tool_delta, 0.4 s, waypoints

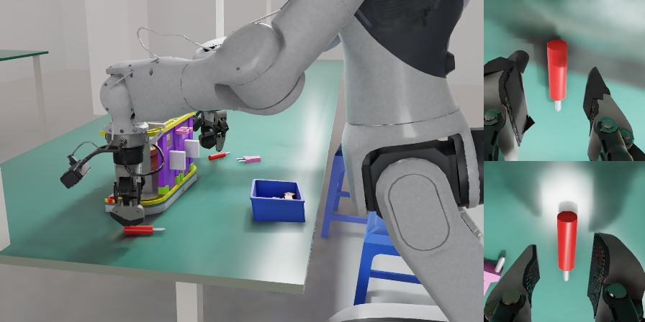R -79 414 1517, 0 100 0, -72 0 69, 36. L -217 413 1001, -1 100 0, -3 0 100, 37. Camera 452, 0 29 96, 100 0 0

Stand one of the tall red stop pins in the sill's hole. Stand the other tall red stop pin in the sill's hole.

R498503523500499502502 L499499523500500500501
